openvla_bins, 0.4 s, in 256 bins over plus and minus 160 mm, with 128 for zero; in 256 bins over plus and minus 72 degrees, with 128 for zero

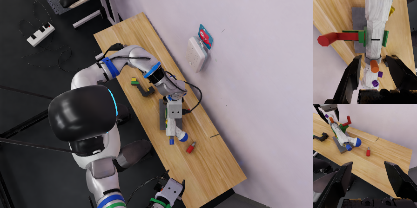R 68 264 815, 44 -52 73, 85 51 -14, 60. L 66 -4 961, -3 30 95, -100 2 -4, 46. Camera 1067, 0 -27 -96

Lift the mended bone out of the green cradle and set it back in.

128 128 128 128 128 128 190 125 133 146 128 132 128 147
